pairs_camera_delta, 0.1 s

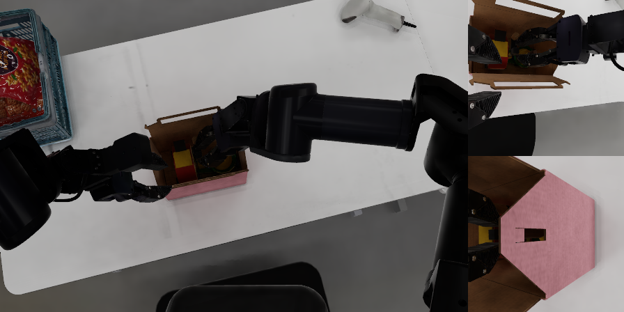R -68 -9 1048, -49 33 81, 22 94 -25, 21. L -140 42 891, 52 9 85, 23 94 -24, 36. Camera 1170, 0 -25 -97

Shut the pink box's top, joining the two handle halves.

R: position x=+10 y=-18 z=-54 rotation rx=+0.4 ry=-0.5 rz=+0.0 grip=+2 | L: position x=+32 y=+9 z=-1 rotation rx=+0.2 ry=+1.0 rz=+0.2 grip=-1
